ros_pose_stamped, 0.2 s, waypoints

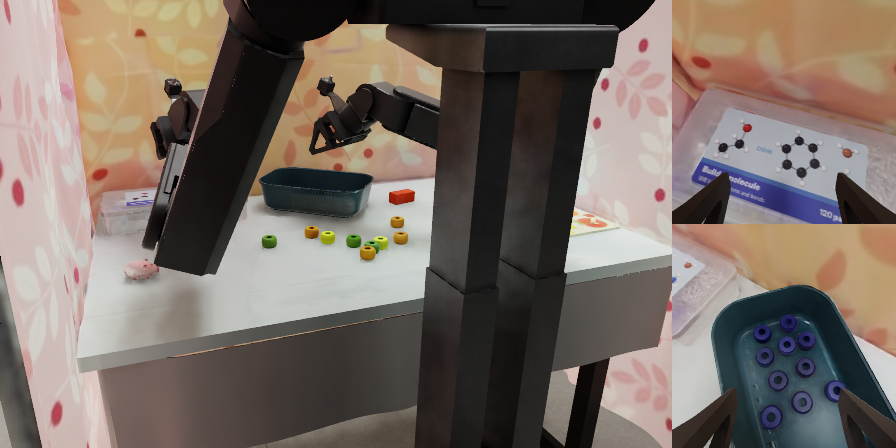R 510 -24 143, 65 38 -67, 51 -86 1, 65. L 543 277 147, 76 21 -62, 27 -96 1, 66. Camera -578 382 391, 87 -35 -34, -37 -93 1
right_pose: {position: {x: 0.5095, y: -0.0240, z: 0.1431}, orientation: {x: -0.879, y: -0.243, z: -0.396, w: 0.104}}
right_gripper: {position: 0.0647}
left_pose: {position: {x: 0.5430, y: 0.2770, z: 0.1473}, orientation: {x: -0.891, y: -0.126, z: -0.433, w: 0.058}}
left_gripper: {position: 0.0665}

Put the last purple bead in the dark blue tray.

right_pose: {position: {x: 0.4966, y: -0.0377, z: 0.1442}, orientation: {x: -0.879, y: -0.229, z: -0.405, w: 0.103}}
right_gripper: {position: 0.0659}
left_pose: {position: {x: 0.5433, y: 0.2768, z: 0.1473}, orientation: {x: -0.891, y: -0.126, z: -0.433, w: 0.057}}
left_gripper: {position: 0.0673}
